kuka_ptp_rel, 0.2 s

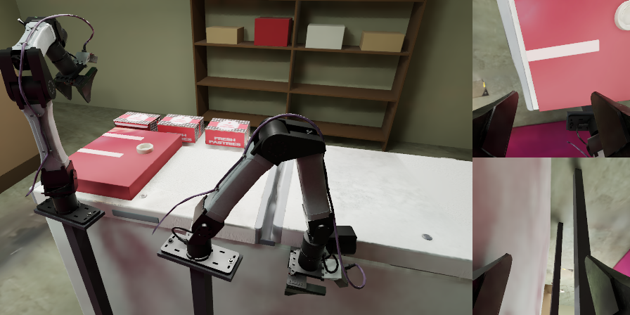R joints -67 125 50 -16 -6 15, 126 -455 -119, 9 6 -99, -99 -14 -10, 85. L joints 36 92 108 -84 16 33, 268 389 282, 46 -2 -89, -1 -100 1, 86. Camera -477 -523 603, 81 33 -48, 38 -93 1

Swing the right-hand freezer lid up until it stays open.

R: PTP_REL {A1 0.18, A2 -1.87, A3 0.38, A4 -2.50, A5 0.35, A6 0.10}
R: GRIP(87.0)
L: GRIP(87.0)
